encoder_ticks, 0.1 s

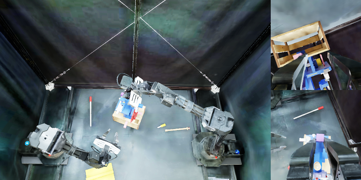R joints -26 12 -23 8 56 -12, 222 53 321, 20 67 -72, 97 -26 2, 13. L joints -19 14 35 63 73 62, 79 122 97, 85 -16 -51, 34 90 28, 38. Camera -214 21 1231, 45 -3 -89, 0 -100 3
1750,2188,1790,2136,2684,1908,13,1827,2210,2447,2765,2878,2751,38

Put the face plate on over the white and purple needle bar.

1750,2188,1790,2136,2684,1908,0,1842,2148,2463,2635,2876,2610,38
